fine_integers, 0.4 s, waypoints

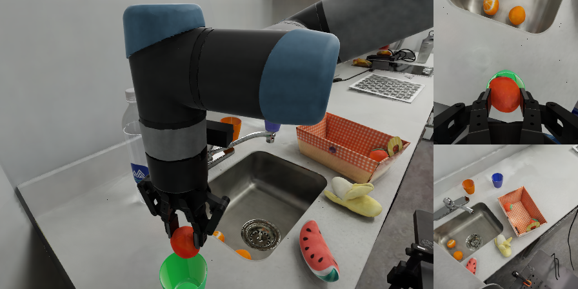R 464 300 150, 0 1 -100, -94 -33 0, 36. Camera 250 454 457, 59 -62 -51, -73 -68 -1
46450,30014,14997,-25598,18147,73,3624

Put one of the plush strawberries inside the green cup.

45905,31673,14665,-25679,18045,89,43
